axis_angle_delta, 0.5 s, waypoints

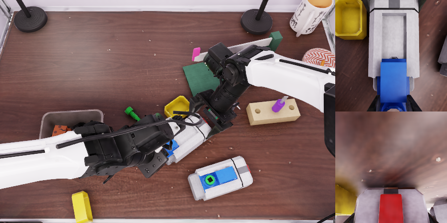R 283 -92 39, -33 44 -83, -79 -61 -1, 74. L 198 20 81, 29 -38 -88, -79 -62 1, 30. Camera 3 0 723, 43 0 -90, 0 -100 0

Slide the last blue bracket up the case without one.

right rotation: -0.26 -0.89 -0.37 0.7; gripper: 3.2
left position: 2.6 -3.6 0.0; rotation: -0.71 -0.66 -0.25 1.8; gripper: 0.0
